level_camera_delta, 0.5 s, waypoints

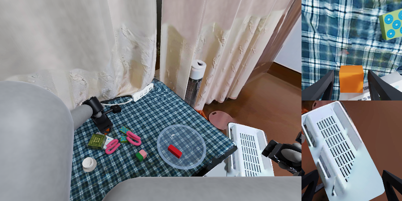R 505 574 250, 45 79 43, 70 0 -72, 89. L -238 656 447, 10 99 9, 64 0 -77, 46. Base. Camera 681, -1 71 71, 100 1 0

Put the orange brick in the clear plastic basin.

R500500500500500500500 L500500500500500500454 B500500500
